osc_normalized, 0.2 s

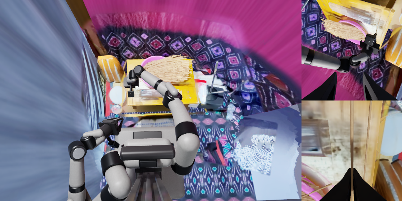R 467 110 61, 2 -2 -100, -2 100 -2, 3. L 171 148 332, 64 -45 -62, 12 86 -50, 35. Camera -5 -4 1196, 31 -1 -95, -1 -100 1

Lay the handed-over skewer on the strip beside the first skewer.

[0.029, 0.004, -0.150, 0.002, 0.000, 0.001, 1.00, -0.001, 0.002, -0.003, 0.000, 0.000, 0.000, 0.20]
